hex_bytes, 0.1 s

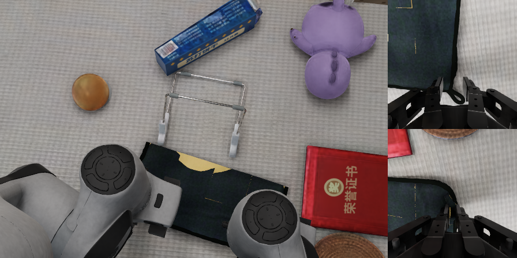R 94 1051 109, 0 100 0, -28 0 -96, 9. L -108 1050 171, 0 100 0, -27 0 -96, 32. Camera 1103, 0 96 30, 100 0 0

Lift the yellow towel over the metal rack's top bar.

800800800800800800FF57F07FB80D8038027EE9E8
